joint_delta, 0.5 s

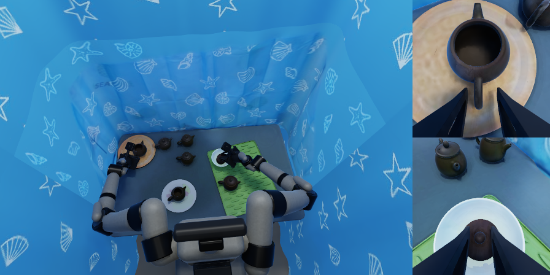R joints -27 51 -52 -93 32 5 -26, 476 -104 69, 38 70 -61, 88 -48 0, 27. L joints -15 52 -20 -80 33 26 -26, 516 389 37, 58 -24 -78, -39 -92 0, 37. Camera -96 5 1268, 51 -2 -86, -7 -100 -2

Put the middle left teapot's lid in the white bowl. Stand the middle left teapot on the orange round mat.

R451581486396563540510501 L546704514306679517550501
